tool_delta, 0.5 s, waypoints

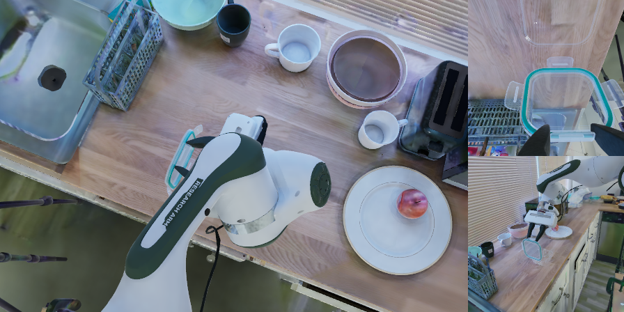R -93 935 213, -67 68 29, -39 0 -92, 50. Camera 1148, 0 97 22, 100 0 0

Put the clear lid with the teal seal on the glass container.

R502497504500500500498
